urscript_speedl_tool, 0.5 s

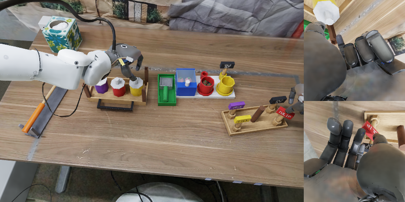R 473 667 406, -33 92 23, 58 0 81, 29, tips -73 143 235, -73 184 233, -92 134 186, -105 129 162, -108 128 139. L -62 664 551, -4 99 10, 16 -9 98, 31, tips -72 140 219, -71 183 220, -36 153 135, -15 153 131, 1 157 123. Camera 786, 0 84 54, 100 0 0

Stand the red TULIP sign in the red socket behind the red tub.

speedl(in_tool([-0.016, -0.002, 0.039, 0.00, 0.00, 0.00]), a=5) # right
rq_move(180) # right
set_thumb([0.000, 0.000, 0.000]) # right
set_index([0.000, 0.000, 0.000]) # right
set_middle([0.000, 0.000, 0.000]) # right
set_ring([0.000, 0.000, 0.000]) # right
set_little([0.000, 0.000, 0.000]) # right
speedl(in_tool([0.000, 0.000, 0.000, 0.00, 0.00, 0.00]), a=5) # left
rq_move(166) # left
set_thumb([0.000, 0.000, 0.000]) # left
set_index([0.000, 0.000, 0.000]) # left
set_middle([0.000, 0.000, 0.000]) # left
set_ring([0.000, 0.000, 0.000]) # left
set_little([0.000, 0.000, 0.000]) # left
